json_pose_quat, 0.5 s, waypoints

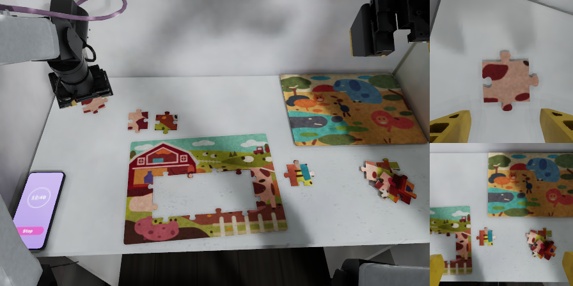R 277 -270 321, 49 0 -87, 2 -100 1, 94. L 449 249 50, 36 15 -92, 35 -94 -2, 56. Camera -37 -8 571, 56 -4 -83, -5 -100 2
{"right": {"position": [0.277, -0.270, 0.321], "rotation": [0.001, 0.967, 0.012, 0.253], "gripper": 0.094}, "left": {"position": [0.449, 0.249, 0.050], "rotation": [0.044, -0.965, -0.173, -0.193], "gripper": 0.056}}

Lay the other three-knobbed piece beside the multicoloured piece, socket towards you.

{"left": {"position": [0.457, 0.250, 0.055], "rotation": [0.043, -0.960, -0.181, -0.209]}}
